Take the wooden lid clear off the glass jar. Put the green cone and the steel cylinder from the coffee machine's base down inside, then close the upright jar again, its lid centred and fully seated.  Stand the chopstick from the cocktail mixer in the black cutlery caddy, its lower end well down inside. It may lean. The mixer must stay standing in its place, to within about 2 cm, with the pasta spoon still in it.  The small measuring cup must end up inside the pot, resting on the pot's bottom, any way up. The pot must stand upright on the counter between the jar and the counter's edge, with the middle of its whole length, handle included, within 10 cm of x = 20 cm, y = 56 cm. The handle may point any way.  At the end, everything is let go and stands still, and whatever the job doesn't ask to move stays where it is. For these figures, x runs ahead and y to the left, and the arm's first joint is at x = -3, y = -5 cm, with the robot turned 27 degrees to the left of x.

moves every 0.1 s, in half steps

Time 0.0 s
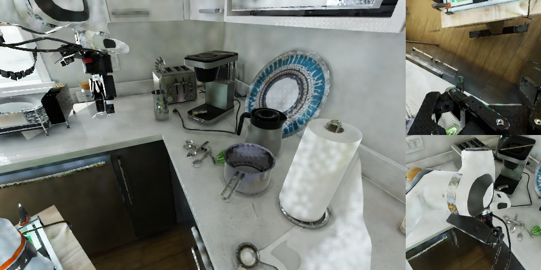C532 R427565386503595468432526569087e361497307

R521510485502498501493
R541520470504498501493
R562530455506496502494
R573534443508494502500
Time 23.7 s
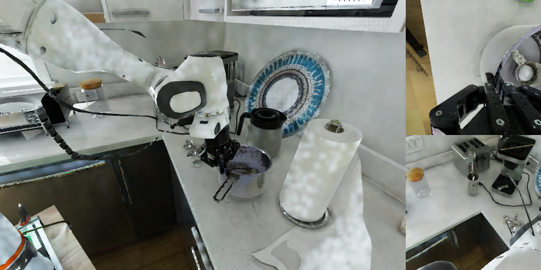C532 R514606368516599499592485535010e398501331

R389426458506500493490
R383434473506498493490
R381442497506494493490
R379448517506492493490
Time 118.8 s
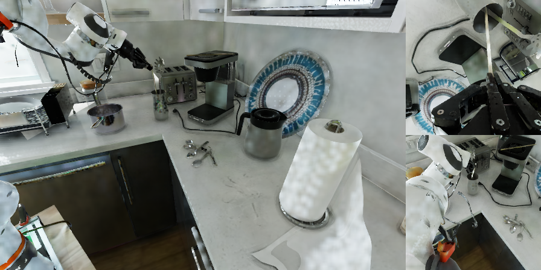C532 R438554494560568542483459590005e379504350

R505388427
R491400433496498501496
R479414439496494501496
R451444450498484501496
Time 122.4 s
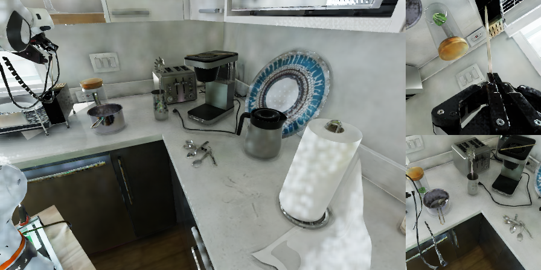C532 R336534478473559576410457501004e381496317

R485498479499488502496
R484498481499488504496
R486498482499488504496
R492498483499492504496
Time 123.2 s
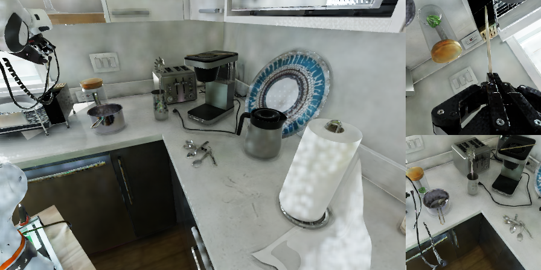C532 R333534477469559575410457496004e382496318

R504496486
R504496486
R502500486
R501504488
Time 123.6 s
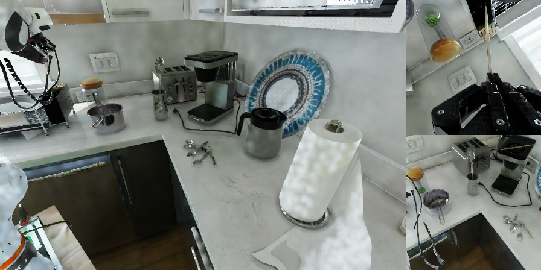C532 R334532476467558575411455495005e384496317

R498506491
R499506496
R499504498
hold
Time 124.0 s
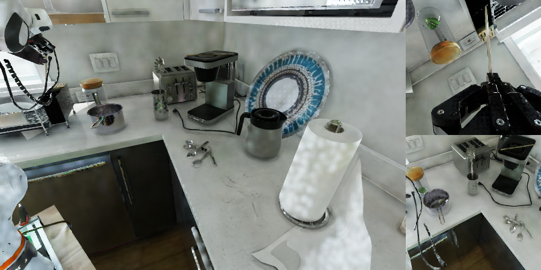C532 R333533475467558574411455495005e385496317

hold
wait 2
R494522513495498497496
R487546525488496493496
R479566538484494490496
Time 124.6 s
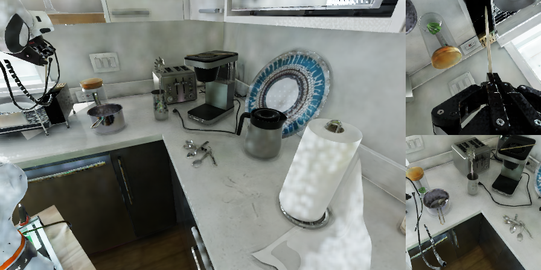C532 R333537475466562571410456495005e384496318

R476576551483494487496
R473578561481494487496
R474576566481494485496
R476574568481494485496
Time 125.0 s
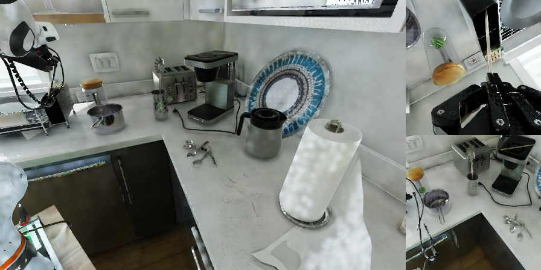C532 R329550479467571562408461495005e378496326

R476574568481494485496
R477570562485496488496
R479566556489496489496
R482558543494498492496
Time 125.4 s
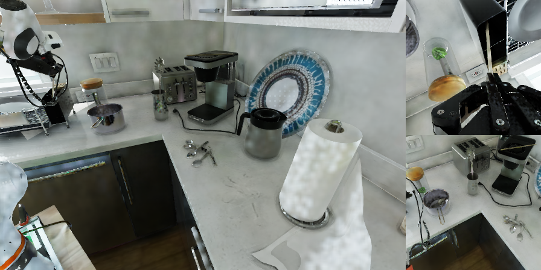C532 R325561484468578554406465495005e370498334

R485552531498500493496
R491534525
R496516522
R499502520
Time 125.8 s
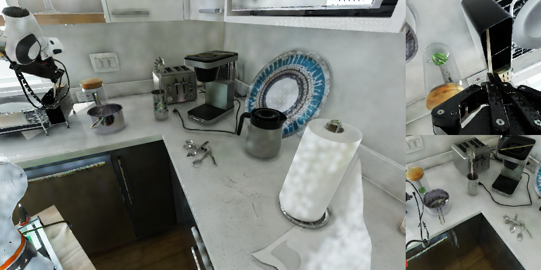C532 R324566485469580552406467495005e368499337

R501498521
R501498521504504499532
R501500521504504499532
R501500519504504499530
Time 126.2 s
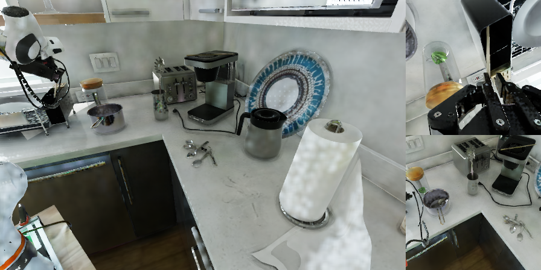C532 R323566486469579553406467495020e367499338

R500502515502504499522
R501504511500502500513
R500502506
hold
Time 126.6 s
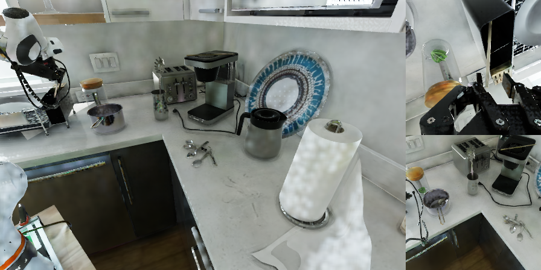C532 R323566487470579554406467495037e366499339

hold
R503498497
R501498496
R499500496
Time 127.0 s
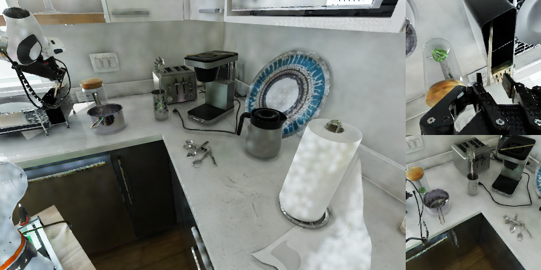C532 R324566488470579554406467496037e366499339

R499500496
R499500496
R507482483
R512464470
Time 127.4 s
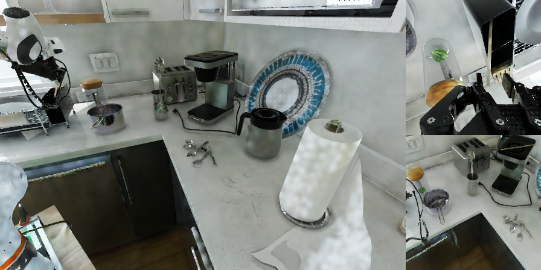C532 R324565488470578554406467496037e367499339

R525452459500500500540
R537446448498498499540
R542458445498498499540
R539474448496498499539
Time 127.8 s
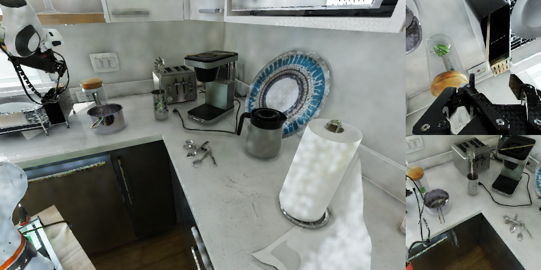C532 R328557485470578555406466496062e371498334

R531490454497498497530
R525500461497498497521
R520504466497498497512
R521504468
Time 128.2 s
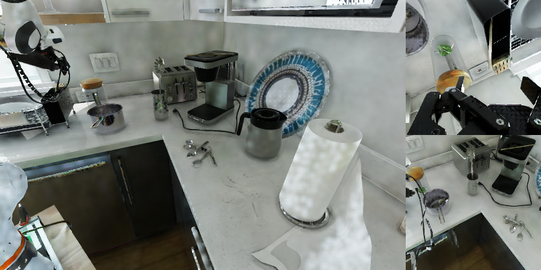C532 R331555482469578555406466496087e374497331

R520502470
R520502470
R516504473
R511506476
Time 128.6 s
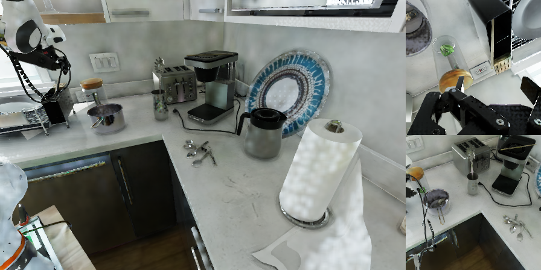C532 R333554480469578555406466496087e375497329

R508508479
R507508481
R507508481
R507508481
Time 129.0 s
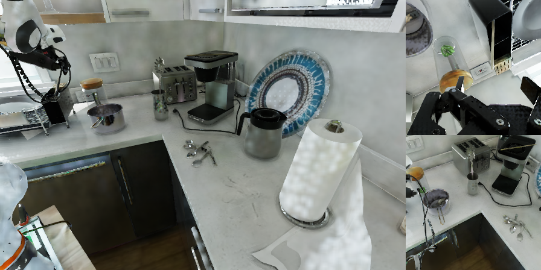C532 R333554480470578555406466496087e376497329

R507506483
R504504486
R502502492
hold
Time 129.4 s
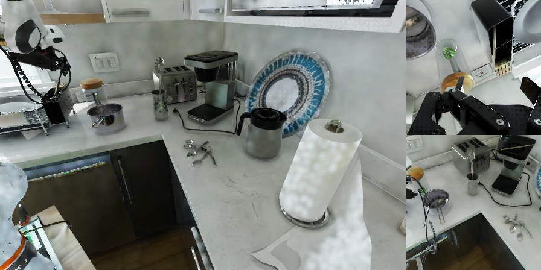C532 R334555478470579554406467496087e377496328

hold
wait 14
R499498504
R499496504
R499496502
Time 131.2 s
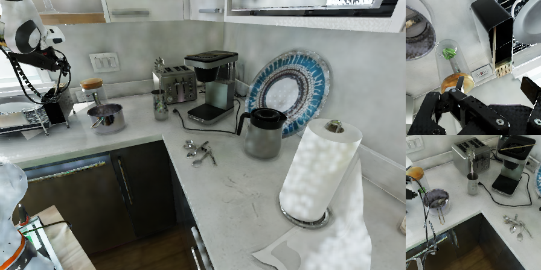C532 R334555478470579554406467496087e377496328

hold
hold
hold
hold
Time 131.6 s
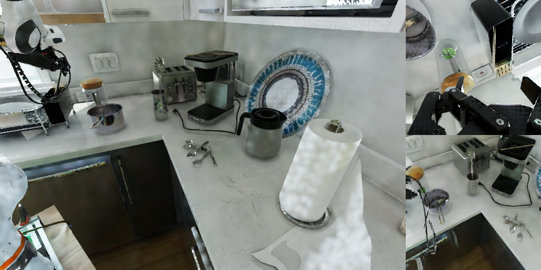C532 R334555478470579554406467496087e377496328

done
